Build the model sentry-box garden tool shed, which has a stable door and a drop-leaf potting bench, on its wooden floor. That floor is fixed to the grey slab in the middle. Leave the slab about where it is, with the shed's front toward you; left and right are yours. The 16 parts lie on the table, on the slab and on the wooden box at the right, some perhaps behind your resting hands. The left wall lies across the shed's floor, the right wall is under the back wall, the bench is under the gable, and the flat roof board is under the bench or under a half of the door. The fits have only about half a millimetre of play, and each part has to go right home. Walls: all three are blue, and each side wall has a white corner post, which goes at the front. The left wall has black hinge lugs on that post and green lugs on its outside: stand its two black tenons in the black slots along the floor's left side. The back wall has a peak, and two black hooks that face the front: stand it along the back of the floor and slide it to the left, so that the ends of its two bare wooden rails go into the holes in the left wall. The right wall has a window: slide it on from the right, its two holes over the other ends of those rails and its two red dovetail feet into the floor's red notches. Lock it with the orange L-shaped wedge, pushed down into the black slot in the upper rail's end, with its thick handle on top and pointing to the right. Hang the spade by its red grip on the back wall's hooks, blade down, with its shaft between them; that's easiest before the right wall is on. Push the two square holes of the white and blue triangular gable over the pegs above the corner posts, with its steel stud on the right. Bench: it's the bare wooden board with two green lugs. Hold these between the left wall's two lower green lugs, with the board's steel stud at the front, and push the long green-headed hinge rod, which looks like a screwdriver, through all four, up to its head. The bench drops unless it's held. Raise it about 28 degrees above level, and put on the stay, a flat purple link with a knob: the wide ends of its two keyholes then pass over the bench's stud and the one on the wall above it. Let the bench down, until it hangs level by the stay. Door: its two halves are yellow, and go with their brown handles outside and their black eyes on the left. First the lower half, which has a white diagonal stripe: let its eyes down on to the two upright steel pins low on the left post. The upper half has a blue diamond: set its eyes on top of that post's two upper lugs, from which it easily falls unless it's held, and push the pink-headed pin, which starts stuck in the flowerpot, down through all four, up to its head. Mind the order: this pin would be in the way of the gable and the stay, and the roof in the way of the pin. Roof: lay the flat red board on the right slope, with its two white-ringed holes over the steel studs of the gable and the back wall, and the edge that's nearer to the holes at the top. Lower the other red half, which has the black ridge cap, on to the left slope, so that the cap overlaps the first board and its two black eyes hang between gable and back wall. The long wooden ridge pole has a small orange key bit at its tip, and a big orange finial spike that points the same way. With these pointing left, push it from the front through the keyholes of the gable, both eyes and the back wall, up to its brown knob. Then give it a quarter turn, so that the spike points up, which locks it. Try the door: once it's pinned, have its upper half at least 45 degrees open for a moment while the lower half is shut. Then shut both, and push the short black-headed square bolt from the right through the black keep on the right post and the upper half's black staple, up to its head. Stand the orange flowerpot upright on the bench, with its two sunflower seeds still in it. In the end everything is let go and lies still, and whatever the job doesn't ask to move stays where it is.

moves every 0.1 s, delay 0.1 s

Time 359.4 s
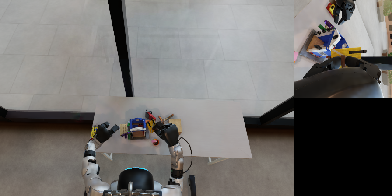C563 R514721316429553546470418548007e539741247 L458751327562556555558420516025e435726267

R489517483515500482497
R488518484515501483497
R489518485515501483497
R489519486515501483497
